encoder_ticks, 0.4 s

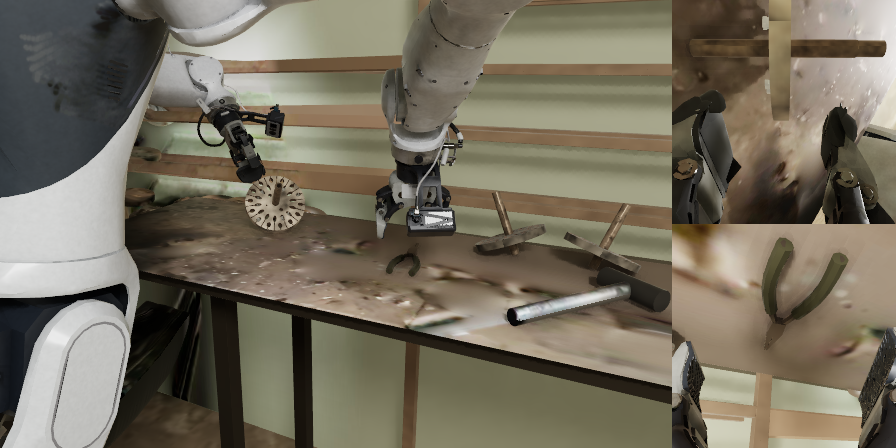R joints 50 -11 -70 -116 175 -9 -42, 365 -350 68, 29 12 -95, -45 89 -2, 102. L joints 19 -72 -31 -48 -8 -24 -82, 494 57 119, -19 -65 -74, -59 -52 61, 55. Camera -471 -648 343, 85 45 -28, 46 -89 0
2612,1922,1257,730,4042,1946,1568,102,2267,1227,1692,1505,1961,1780,1111,55

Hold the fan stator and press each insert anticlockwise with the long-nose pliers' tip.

1925,1925,1917,744,4044,1718,1564,88,2250,1218,1772,1518,1925,1773,1159,54
